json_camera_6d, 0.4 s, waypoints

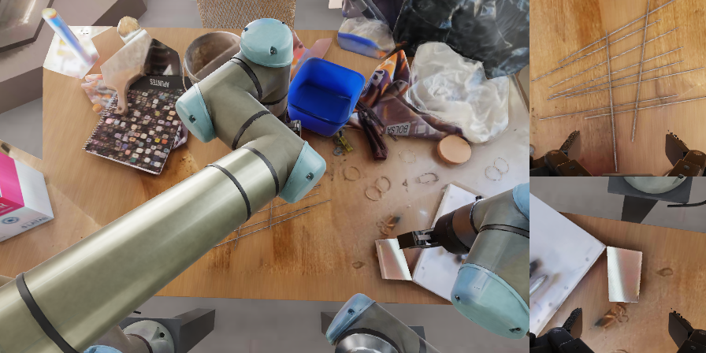R 350 147 612, 0 36 93, -100 9 -3, 88. L 7 -77 676, 1 37 93, -99 -12 6, 88. Camera 794, -1 -36 -93
{"right": {"position": [0.350, 0.147, 0.612], "rotation": [0.095, 0.929, -0.359, -0.996, 0.089, -0.031], "gripper": 0.088}, "left": {"position": [0.007, -0.077, 0.676], "rotation": [-0.133, 0.922, -0.363, -0.991, -0.120, 0.058], "gripper": 0.088}}

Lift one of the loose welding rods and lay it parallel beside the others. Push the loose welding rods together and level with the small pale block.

{"right": {"position": [0.348, 0.163, 0.638], "rotation": [0.094, 0.929, -0.359, -0.996, 0.088, -0.032], "gripper": 0.088}, "left": {"position": [-0.001, -0.071, 0.721], "rotation": [-0.161, 0.919, -0.361, -0.987, -0.146, 0.069], "gripper": 0.058}}
